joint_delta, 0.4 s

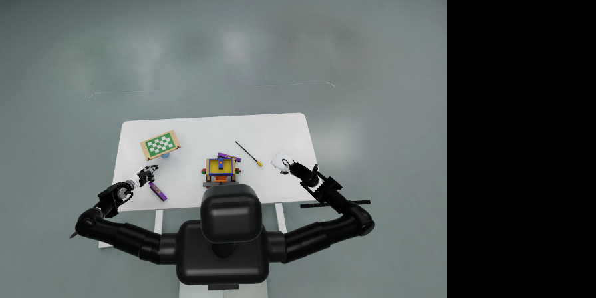R joints 88 -73 -14 104 -112 12 9, 389 -286 169, -10 14 -98, 81 59 0, 28, tips -45 122 184, -47 172 203, -49 123 148, -68 130 138, -88 137 128. L joints -53 65 10 -78 -23 -15 -2, 425 345 139, 63 -77 10, 54 35 -76, 40, tips 36 107 189, 38 182 200, 43 125 148, 65 130 140, 85 134 133. Camera -90 -7 1309, 47 0 -88, -1 -100 0

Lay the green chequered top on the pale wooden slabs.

R500500500500500500500507t500500500i500499500 L548447428551338524581494t500501500i500498500
